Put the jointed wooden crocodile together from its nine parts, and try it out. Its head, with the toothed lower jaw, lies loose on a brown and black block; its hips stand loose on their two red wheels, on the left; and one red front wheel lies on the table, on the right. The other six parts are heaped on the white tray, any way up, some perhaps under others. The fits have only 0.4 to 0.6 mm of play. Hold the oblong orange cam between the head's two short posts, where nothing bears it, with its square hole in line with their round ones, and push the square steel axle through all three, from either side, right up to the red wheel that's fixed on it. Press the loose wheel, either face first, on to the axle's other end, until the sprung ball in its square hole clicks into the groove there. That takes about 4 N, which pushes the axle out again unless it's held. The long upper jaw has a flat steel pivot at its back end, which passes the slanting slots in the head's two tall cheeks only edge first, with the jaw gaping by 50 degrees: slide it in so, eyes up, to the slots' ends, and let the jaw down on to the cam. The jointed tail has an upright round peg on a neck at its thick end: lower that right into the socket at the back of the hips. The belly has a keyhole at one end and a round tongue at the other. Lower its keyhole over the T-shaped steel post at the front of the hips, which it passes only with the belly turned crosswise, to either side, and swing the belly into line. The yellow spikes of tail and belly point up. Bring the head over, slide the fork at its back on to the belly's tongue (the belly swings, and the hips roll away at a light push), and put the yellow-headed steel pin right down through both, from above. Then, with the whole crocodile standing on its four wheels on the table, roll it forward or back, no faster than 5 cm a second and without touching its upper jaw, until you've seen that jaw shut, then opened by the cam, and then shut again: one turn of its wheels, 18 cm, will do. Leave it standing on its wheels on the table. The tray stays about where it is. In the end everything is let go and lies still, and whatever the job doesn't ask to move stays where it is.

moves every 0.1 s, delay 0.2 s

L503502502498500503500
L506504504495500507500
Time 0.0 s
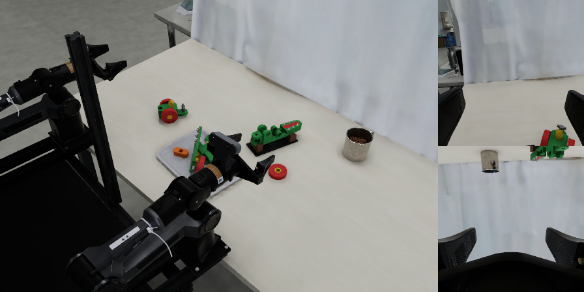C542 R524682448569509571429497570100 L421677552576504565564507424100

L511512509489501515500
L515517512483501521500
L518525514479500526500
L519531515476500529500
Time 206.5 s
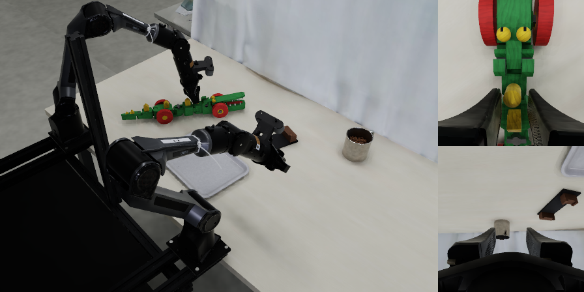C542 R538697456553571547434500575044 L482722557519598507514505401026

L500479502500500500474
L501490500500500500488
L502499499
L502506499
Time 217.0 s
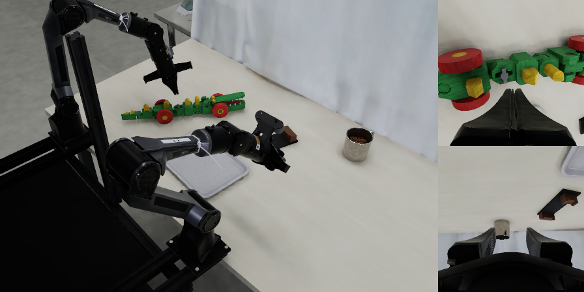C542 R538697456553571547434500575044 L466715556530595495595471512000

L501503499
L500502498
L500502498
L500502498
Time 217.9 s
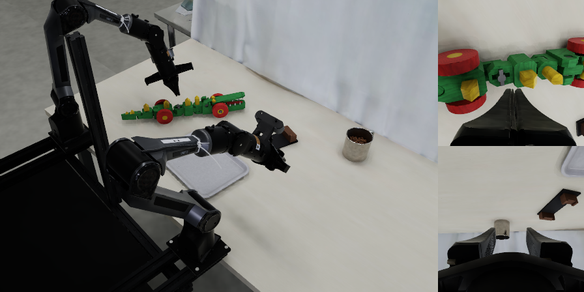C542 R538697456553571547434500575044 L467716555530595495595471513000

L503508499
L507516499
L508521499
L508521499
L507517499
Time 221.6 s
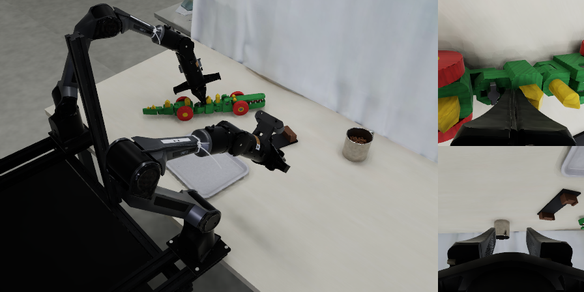C542 R538697456553571547434500575044 L489728558529595493595472513000

L505496503
L504496502
L502497502
L501498501
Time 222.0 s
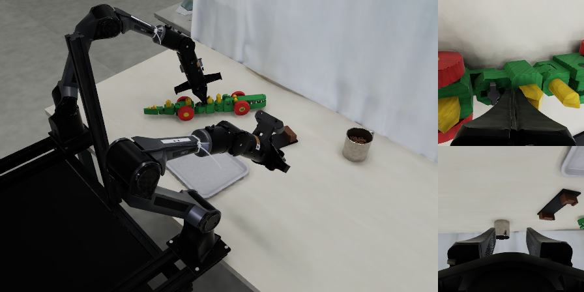C542 R538697456553571547434500575044 L490727558529595494595472513000

hold
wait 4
L503499501
L506499502
L509498502
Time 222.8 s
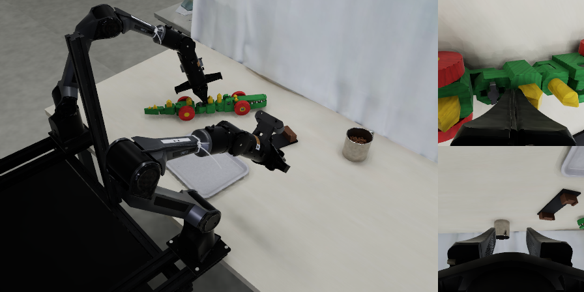C542 R538697456553571547434500575044 L491727558530595494595471513000

L509500501
L508501500
L508503499
L507503499
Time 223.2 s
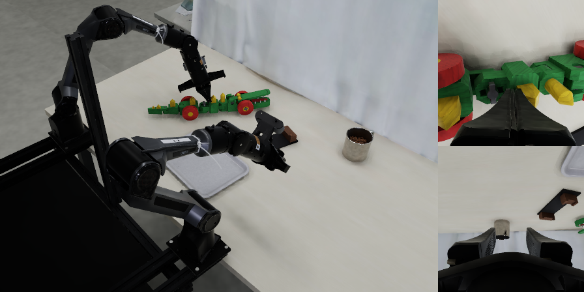C542 R538697456553571547434500575044 L494726559531595495594470513000

L508503499
L508503499
L507503499
L507503498
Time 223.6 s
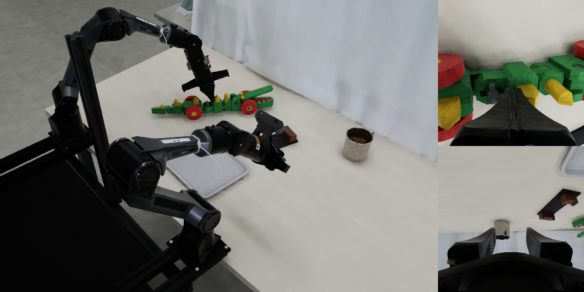C542 R538697456553571547434500575044 L497726560531595495595470512000

L507503499
L507503498
L507503498
L504503498
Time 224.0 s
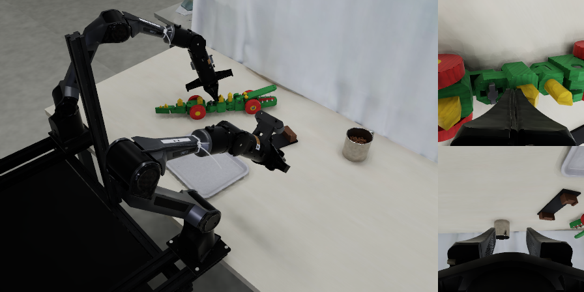C542 R538697456553571547434500575044 L500726560531595495594470512000

L500504498
L498504497
L498504497
L498504497
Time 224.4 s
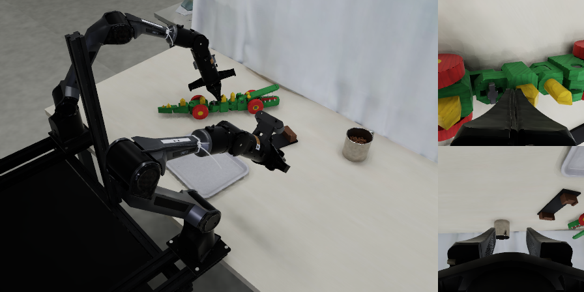C542 R538697456553571547434500575044 L502726561531595495594470512000

L497504497
L498504497
L498503498
L498503498
L498501499
L498501500
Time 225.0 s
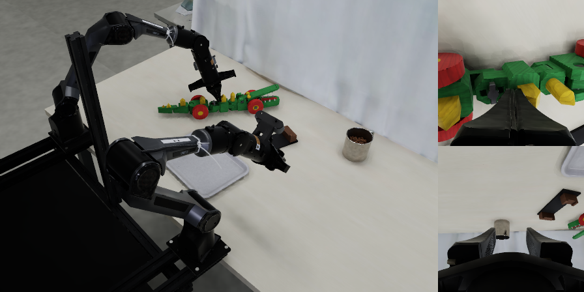C542 R538697456553571547434500575044 L502727560530595495595470512000

L498501500
hold
hold
L502500501
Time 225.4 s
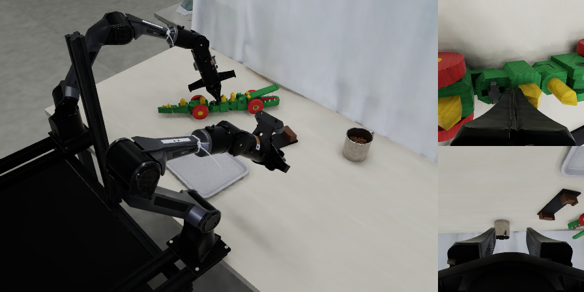C542 R538697456553571547434500575044 L501727560530595495595471512000

L505500501
L508499502
L509499502
L511498502
L514498503501500497500
L515497503501500497500
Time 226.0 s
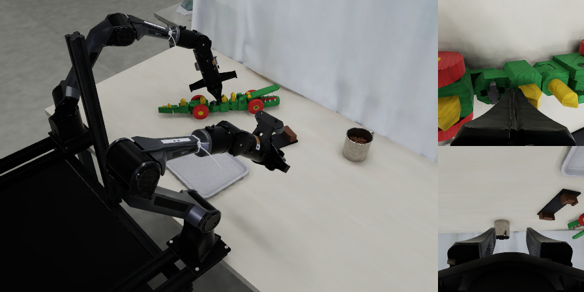C542 R538697456553571547434500575044 L502727560528596493596473513000

L515497503502500497500
L515496503501500497500
L514496502
L514496502
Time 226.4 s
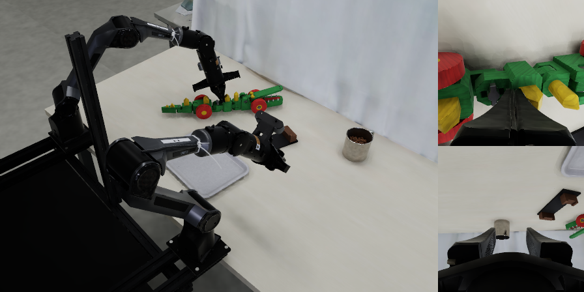C542 R538697456553571547434500575044 L506728561529596493595472513000

L514496502
L514496502
L513496502
L509497501
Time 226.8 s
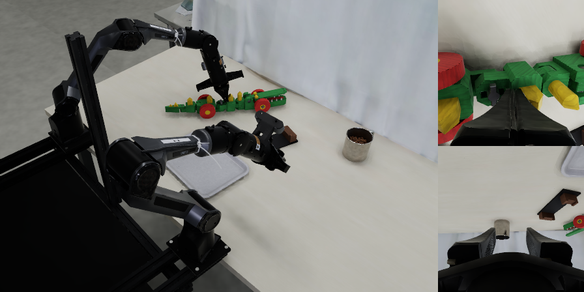C542 R538697456553571547434500575044 L509728561529595493595472513000

L507497501
L505497501
L505497501
L505497501
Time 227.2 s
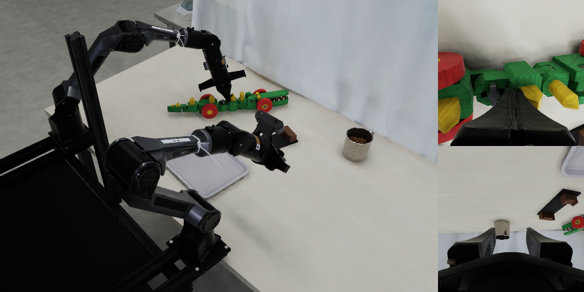C542 R538697456553571547434500575044 L510727561529595493595472513000

L505497501
L505497501
L504497501
L503498500
L502498501
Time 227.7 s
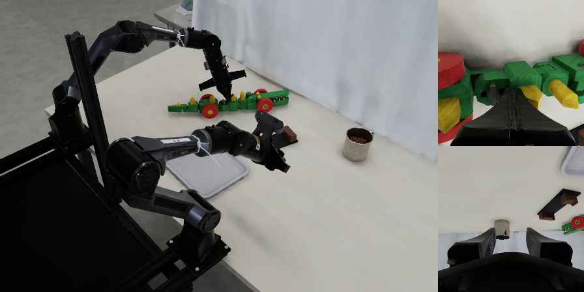C542 R538697456553571547434500575044 L510727561529595493595472512000

L501499501
hold
hold
hold
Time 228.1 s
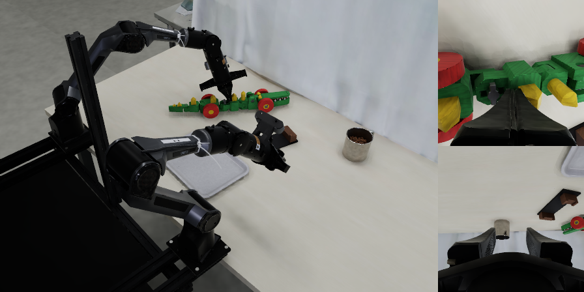C542 R538697456553571547434500575044 L511727561530595494595471512000

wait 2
L496497501
L492495501
L488482502
L485471502
L483463501
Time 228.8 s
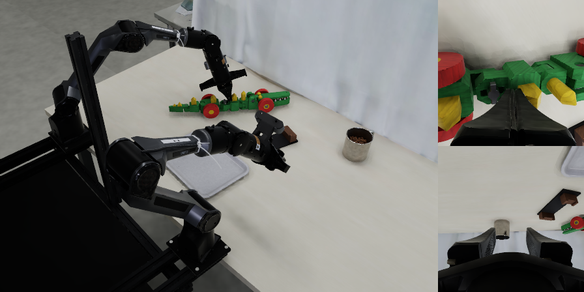C542 R538697456553571547434500575044 L511725561531595494594469512000

L479462501
L481471501499499504500
L483479501499499504500
L488489501499500503500
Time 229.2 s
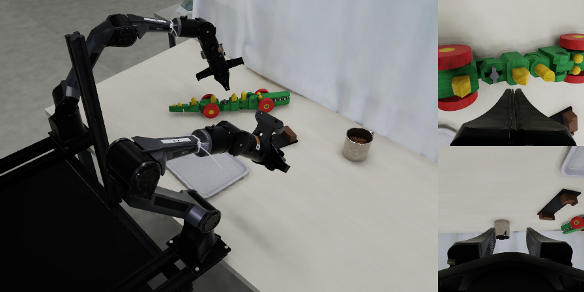C542 R538697456553571547434500575044 L508713561533594494594468512000

L491494501
L493497502
L494498501
L493498501
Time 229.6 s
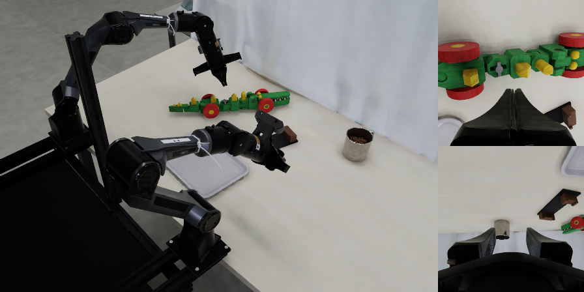C542 R538697456553571547434500575044 L506711562532595494594469512000

L493498501
L495498501
L497499501
hold
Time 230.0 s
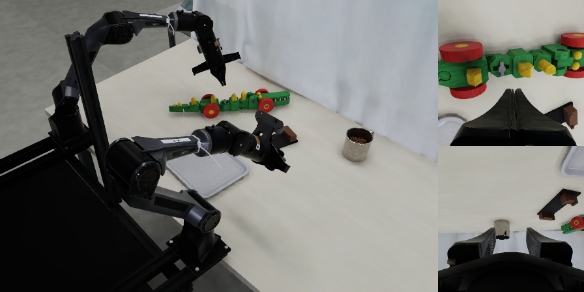C542 R538697456553571547434500575044 L505710562531595494595470513000

hold
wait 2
L500492500500500500540
L500484500500500500540
L500481500500500500540
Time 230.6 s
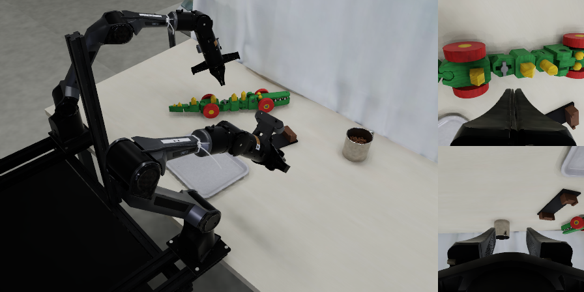C542 R538697456553571547434500575044 L505710562530595494595471513010

L499482500500499500540
L499490500500499500540
L500496500500499500540
L500499500500499500524
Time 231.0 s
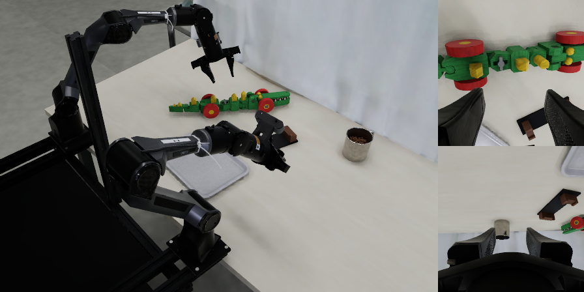C542 R538697456553571547434500575044 L505704562531595494595470512083

L500500500500499500509
hold
hold
hold
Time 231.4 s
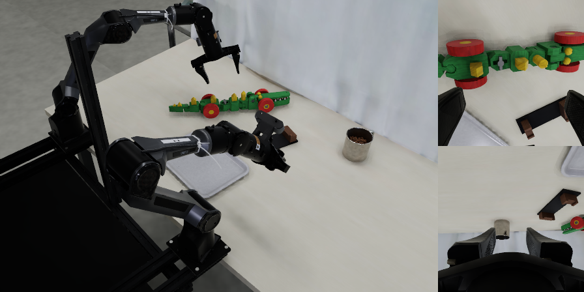C542 R538697456553571547434500575044 L505704562531595494595470512099

hold
hold
hold
hold
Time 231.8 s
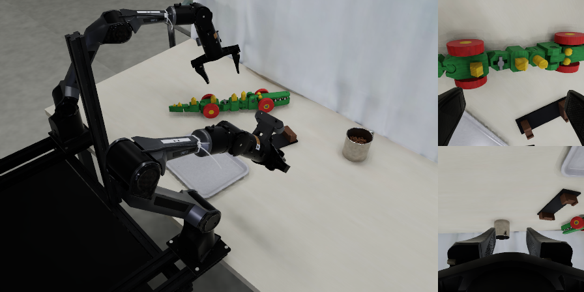C542 R538697456553571547434500575044 L505704562531595494595470513099

hold
hold
hold
hold
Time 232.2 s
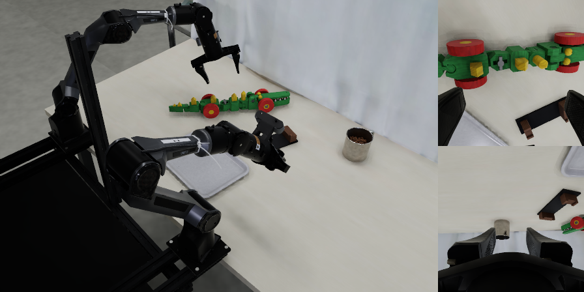C542 R538697456553571547434500575044 L505704562531595494595470513099

hold
hold
hold
hold
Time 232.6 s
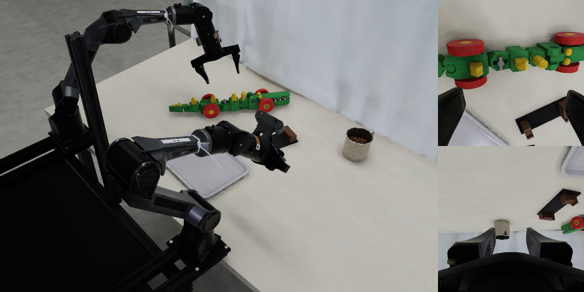C542 R538697456553571547434500575044 L505704562531595494595470513099

done
